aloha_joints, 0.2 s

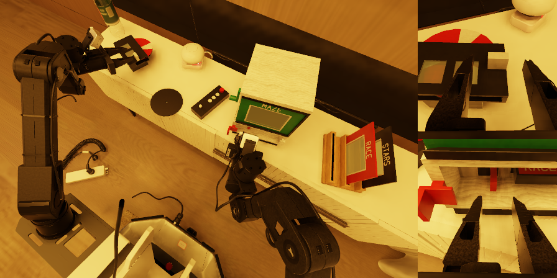R joints 43 132 -62 -80 -29 -11, 460 -6 329, 92 24 -32, 25 -97 0, 27. L joints 40 125 -63 -85 -60 -8, 487 528 376, 90 -35 -26, -37 -93 -1, 46. Camera 183 -33 919, 32 21 -92, 54 -84 0
[0.702, 2.189, -1.104, -1.482, -1.040, -0.145, 0.45, 0.753, 2.298, -1.088, -1.388, -0.505, -0.192, 0.26]

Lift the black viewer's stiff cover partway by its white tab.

[0.634, 2.233, -1.157, -1.422, -1.006, -0.102, 0.44, 0.739, 2.364, -1.180, -1.419, -0.481, -0.220, 0.25]
